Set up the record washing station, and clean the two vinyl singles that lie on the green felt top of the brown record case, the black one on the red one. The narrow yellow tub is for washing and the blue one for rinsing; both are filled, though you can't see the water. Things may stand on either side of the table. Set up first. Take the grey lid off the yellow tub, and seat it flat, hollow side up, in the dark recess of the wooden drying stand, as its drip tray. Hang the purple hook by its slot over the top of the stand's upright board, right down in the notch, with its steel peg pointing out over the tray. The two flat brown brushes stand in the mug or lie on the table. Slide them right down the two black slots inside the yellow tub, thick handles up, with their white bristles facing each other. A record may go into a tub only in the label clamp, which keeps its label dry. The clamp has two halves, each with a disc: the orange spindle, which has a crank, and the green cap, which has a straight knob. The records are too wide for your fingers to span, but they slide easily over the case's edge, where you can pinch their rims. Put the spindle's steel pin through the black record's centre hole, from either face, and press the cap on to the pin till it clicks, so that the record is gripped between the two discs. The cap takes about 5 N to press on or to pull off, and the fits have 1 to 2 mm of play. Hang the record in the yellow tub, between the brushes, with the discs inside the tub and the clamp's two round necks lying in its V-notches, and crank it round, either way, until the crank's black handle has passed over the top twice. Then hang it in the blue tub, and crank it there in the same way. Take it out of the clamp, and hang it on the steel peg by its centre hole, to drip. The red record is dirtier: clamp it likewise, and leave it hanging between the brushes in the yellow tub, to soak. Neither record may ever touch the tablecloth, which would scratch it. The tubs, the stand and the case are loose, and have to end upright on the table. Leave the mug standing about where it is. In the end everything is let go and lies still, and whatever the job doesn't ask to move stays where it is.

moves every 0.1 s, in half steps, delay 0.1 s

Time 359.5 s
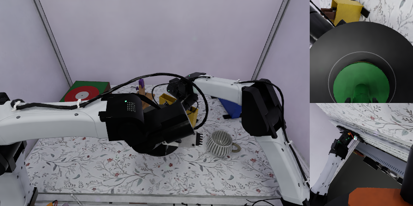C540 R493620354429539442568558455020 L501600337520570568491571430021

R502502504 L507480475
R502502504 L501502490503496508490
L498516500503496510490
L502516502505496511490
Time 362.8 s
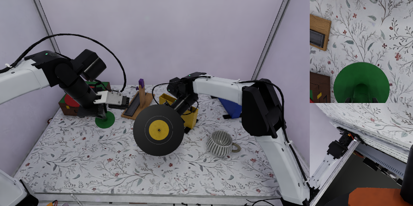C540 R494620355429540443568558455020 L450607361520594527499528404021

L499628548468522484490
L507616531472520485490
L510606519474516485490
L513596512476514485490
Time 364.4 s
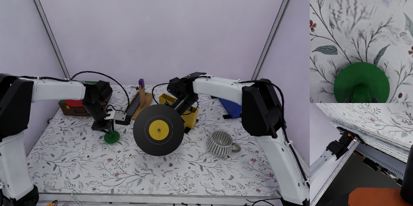C540 R494620355429540443568558455020 L446648376524597503494504400021

L509522477489506489490
L507522477489506489490
L507522475487506488490
L505520476489506491490
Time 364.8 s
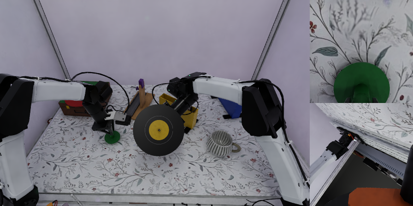C540 R494620355429540443568558455020 L446649376525597502493504400021

L506512483491504493490
L507504489495502493490
L505504491
L503504494
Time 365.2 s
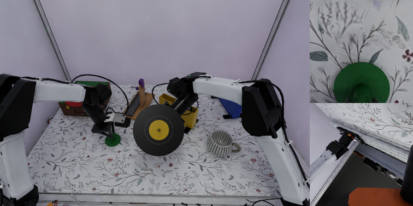C540 R494620355429540443568558455020 L447651374529596498492501400021

L498502498
hold
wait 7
L498502500500500502536
L498502498500500502536
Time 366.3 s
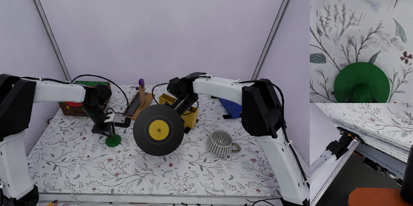C540 R494620355429540443568558455020 L447651373530595498491500400022

L498502500500500502532
hold
L500494502
L500494502
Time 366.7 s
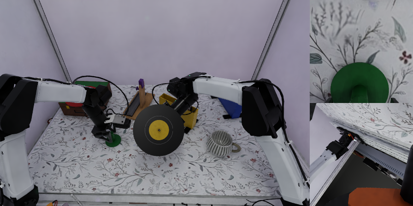C540 R494620355429540443568558455020 L447652373529596496491499400055

L500494502
L496494496500500502500
L495494489496502504500
L489462495498498500500
L484428502500496496500
L485398490506484487500
L490368483513474475500
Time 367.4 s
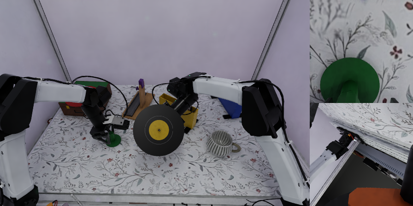C540 R494620355429540443568558455020 L444651370527596492493494400055

L510352465515458455500
L525360442509446441500
L551384445492438425495
L576394468486434412495
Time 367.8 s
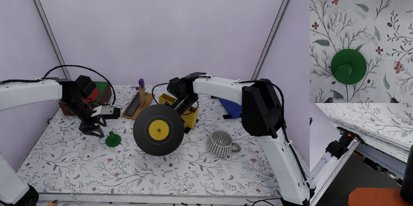C540 R494620355429540443568558455020 L443633364542591506510502401055

L591388482477440403493
L593380482470446396500
L584360469464460391494
L576348454460472389500
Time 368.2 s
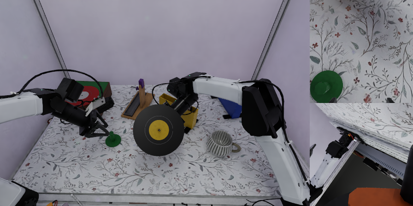C540 R494620355429540443568558455020 L451622358569571515538482409047

L565350441461488397500
L558358434465502405500
L566394455470512424500
L575430476477518441500
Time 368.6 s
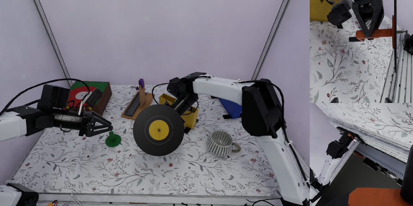C540 R494620355429540443568558455020 L458608350591538515534449421045

L577464495479518457500
L572486500482516468500
L546482499491512477500
L526470499502508480500
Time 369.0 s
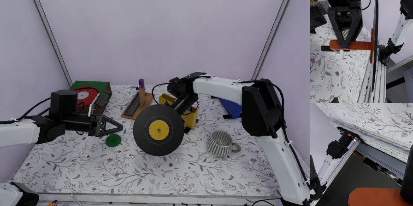C540 R494620355429540443568558455020 L468609349597524504520432430045

L512460499510506483500
L508464497512504487500
L506474497509504489500
L507478495507504491500
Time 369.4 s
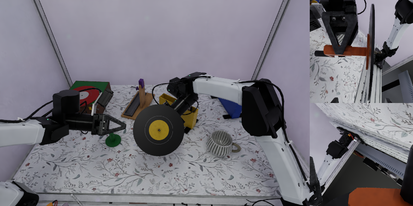C540 R494620355429540443568558455020 L470607349598519504516430430045

L505480494507504493500
L504484496507504495500
L502490498
L500494500
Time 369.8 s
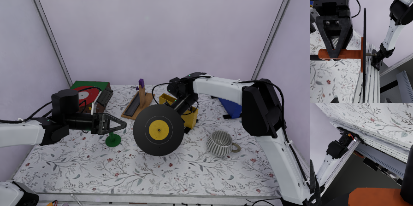C540 R494620355429540443568558455020 L471605349599516502513432428045

hold
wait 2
L512502501
L522502501500500502500
L532504502
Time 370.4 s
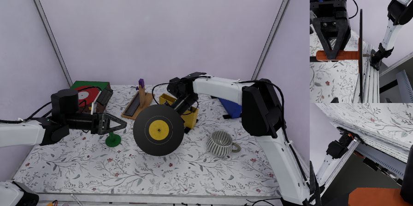C540 R494620355429540443568558455020 L471604348599515501511432427045

L535506510500498504500
L534502520
L532494524
L529486525504494500500
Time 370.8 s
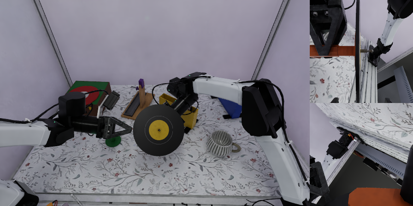C540 R494620355429540443568558455020 L476607345598518497510431429044

L521482527506494499500
L521482527504494498500
L521484525504494498500
L526484521504494498500
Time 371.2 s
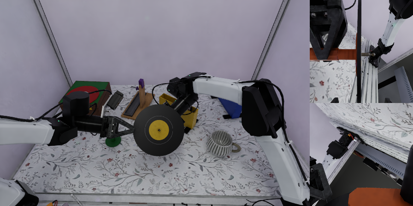C540 R494620355429540443568558455020 L478607346598518497511431429044

L526484521506496499500
L520482522506494499500
L513482524506494499500
L509482523506494499500
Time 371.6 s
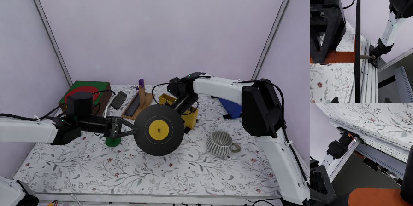C540 R494620355429540443568558455020 L481608346598519496510430429044

L507482523506494499500
L508482521504494498500
L508484521504494498500
L506488519504494498500
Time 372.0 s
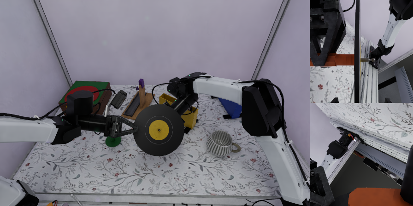C540 R494620355429540443568558455020 L481607347598518497510431428044

L503496512
L501500506
hold
hold
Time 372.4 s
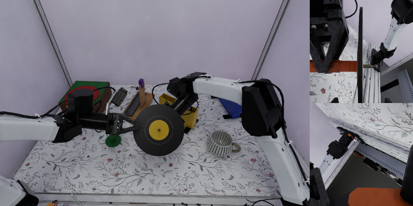C540 R494620355429540443568558455020 L482606349598518499512432428044

hold
hold
hold
hold
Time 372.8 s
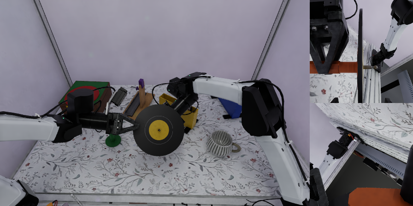C540 R494620355429540443568558455020 L482606349598518500512433427044

hold
L498500502498500500460
L498502504498500500460
L498502504500500500471
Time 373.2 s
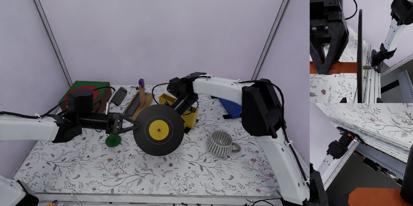C540 R494620355429540443568558455020 L482606349598518500512432427016

L498502504
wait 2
L501492490
L505484476
L508474469
L507466460
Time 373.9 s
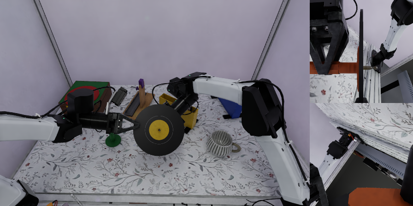C540 R494620355429540443568558455020 L482605349598518500513432427003

L507460455
L508458451
L507468460
L503476472
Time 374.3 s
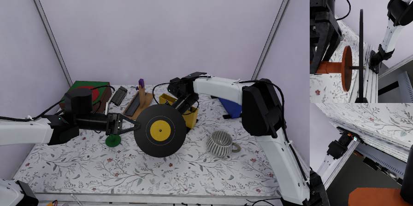C540 R494620355429540442568557455020 L483602345598519502515433428003

L503478474500508498498
L503478474500510496497
L503476474500510496497
L501476474500510496498
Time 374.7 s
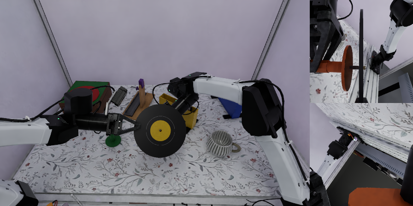C540 R494620355429540442568558455020 L483602345598520504517432429003

L501478474500510496498
L503478476503510494498
L504484478503510494498
L501496494
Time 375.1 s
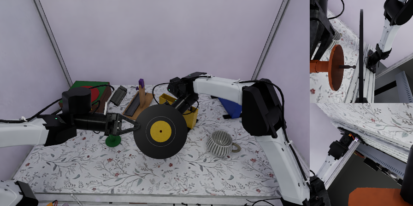C540 R494620356428540443568558455020 L484599341598518499512432428003

R502502496 L496506518500494500497
R504502496 L495506524500490502498
R504502496 L496506522500490502498
R504502496 L498506520502492502498
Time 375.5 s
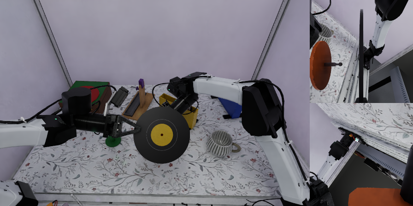C540 R493620356428540443567558455020 L484598339598517495509432428003

R502502496 L498506516502492502498
R502502496 L501506512
L501506508
L502504504
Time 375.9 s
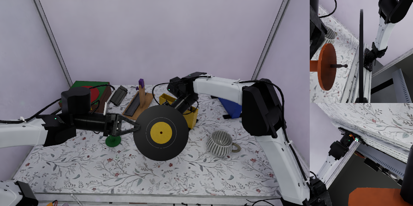C540 R493620356428540443568558455020 L484599341598518498511432428003

L502504502
hold
hold
hold
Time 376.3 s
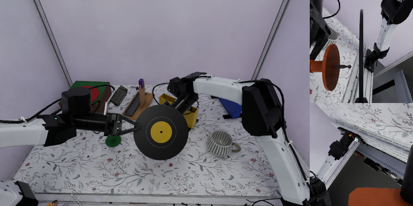C540 R494620356428540443568558455020 L484599341598518500512432428003

hold
hold
L488496483500504504497
L476490467497504510498
L432476480503498512498
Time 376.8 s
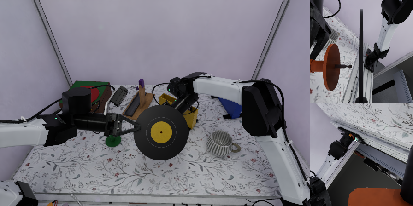C540 R494620356428540443568558455020 L483600341598519499513432428003

L390456497509492513498
L369450521517484514498
L368460527516484516498
L388488531513484524498
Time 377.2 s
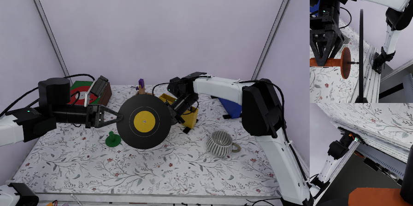C540 R494620356428540443568558455020 L468590346597522512523439424003

L396510547513476530497
L405524572516466534497
L414528587524462537497
L423536614529452544498
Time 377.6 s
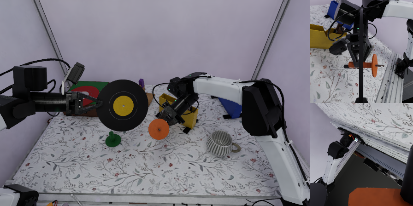C540 R494620356428540443568558455020 L451586357591529531542452423003

L426542636533444546497
L437544648537438546498
L440538656545436547498
L452532658547438544497
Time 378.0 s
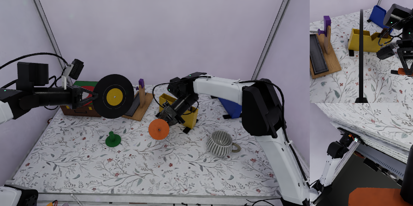C540 R494620356428540443568558455020 L442593375572541557569473432003

L462530655548440542497
L480536643542448535497
L491538634537452530497
L505534617533462524497
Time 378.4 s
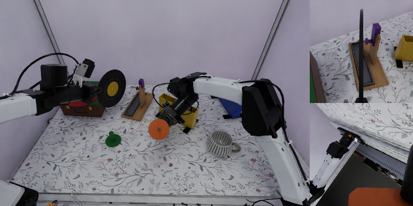C540 R494620356428540443568558455020 L438602396546543578586499450003

L516526607530468518497
L529512596529476511497
L538506587527480507497
L540502575524484505497
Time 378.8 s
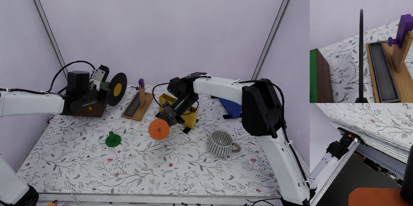C540 R494621356428540443568558455020 L442614411531542585591512461003

L539506563520488504497
L529500548516490504497
L522494539516492502497
L523490525514492502497
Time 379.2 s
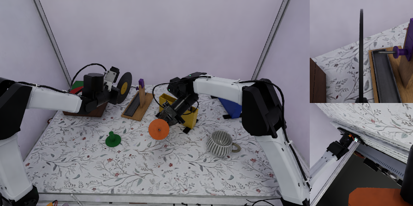C540 R494621356428540443568558455020 L448620420526539588592517465003

L532488518514494500497
L538488506510496499497
L540490499508496499497
L526486499508496499497
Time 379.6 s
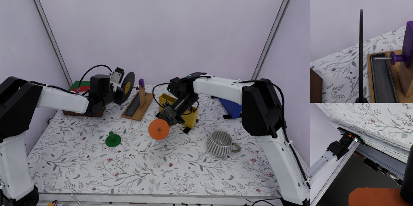C540 R494621356428540443568558455020 L453621422525537590592519467003

L512484501508494499497
L502484504506494497497
L497484506506494497497
L499486506506496497497
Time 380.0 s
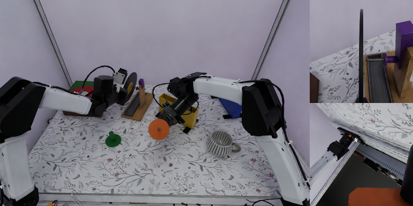C540 R494621356428540443568558455020 L455621421524536590592520467003

L502486504504498496497
L502488504
L502492502
L502494500
